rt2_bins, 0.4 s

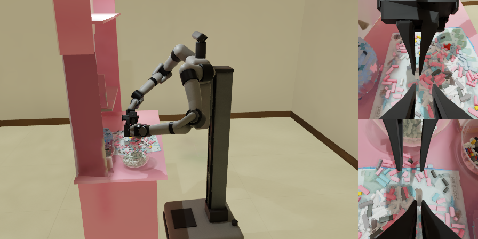R 450 -38 111, 5 71 -70, 99 3 10, 5. L 438 13 129, 4 -93 -37, -100 -2 -6, 20. Base. Camera 441 1812 850, -15 -93 -34, -99 16 0

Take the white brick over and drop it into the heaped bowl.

0 125 131 132 134 130 128 255 128 122 126 128 128 127 196 128 128 128
